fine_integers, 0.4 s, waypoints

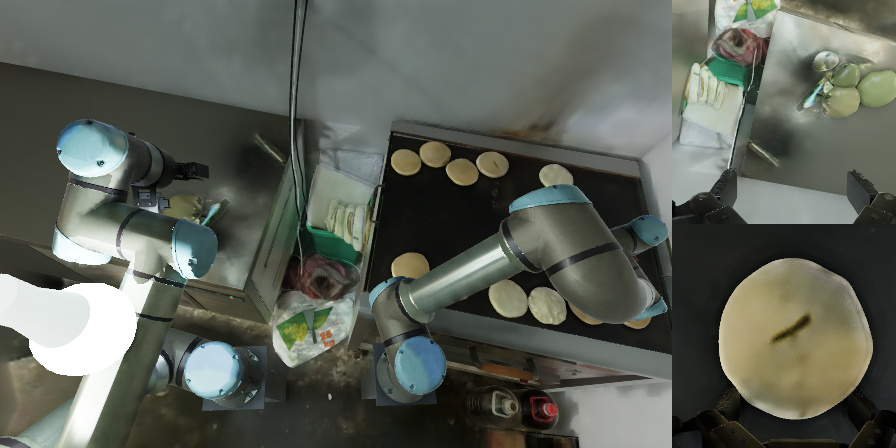R 290 -817 4, 0 0 -100, 13 -99 0, 88. L 375 294 434, 47 1 -88, -2 100 0, 88. Camera -84 -20 1094, 46 -3 -89, -2 -100 2
28989,-81686,392,31319,2000,54,8754,37542,29429,43431,-285,26558,122,8758

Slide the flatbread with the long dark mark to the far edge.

31620,-80853,315,31236,3322,56,8760,37544,29427,43432,-284,26558,122,8760
